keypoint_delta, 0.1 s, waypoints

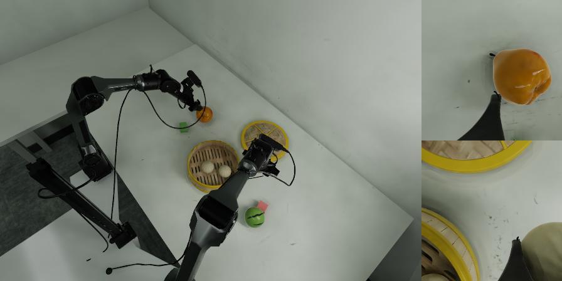R 192 867 448, 18 96 22, 79 -1 -62, 45. L -66 827 744, 46 84 29, 52 0 -86, 77. Camera 977, 0 84 55, 100 0 0

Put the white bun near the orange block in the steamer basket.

R435500533486500496492500522 L500501500502500498496499505
